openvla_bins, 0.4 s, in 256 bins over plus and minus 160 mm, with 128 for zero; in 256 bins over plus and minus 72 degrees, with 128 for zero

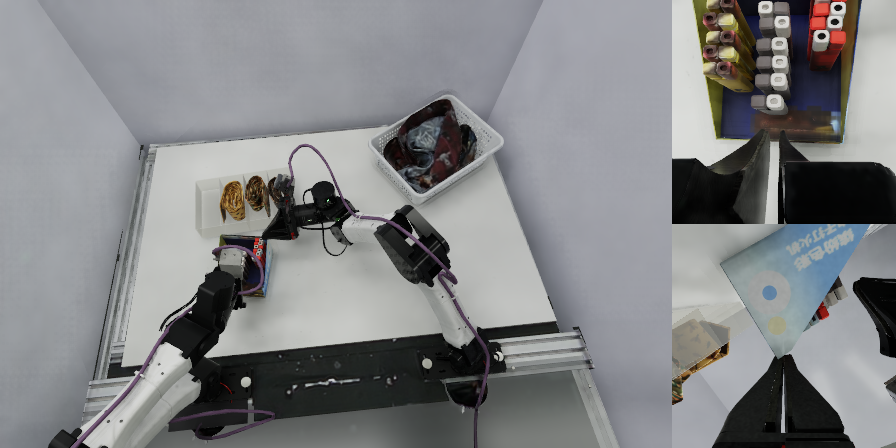R -184 24 998, -99 15 5, 4 52 -85, 0. L -252 149 951, 1 -45 89, 100 6 2, 8. Camera 987, -2 -48 -87

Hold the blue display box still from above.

128 128 128 128 128 128 0 128 128 129 128 128 128 19
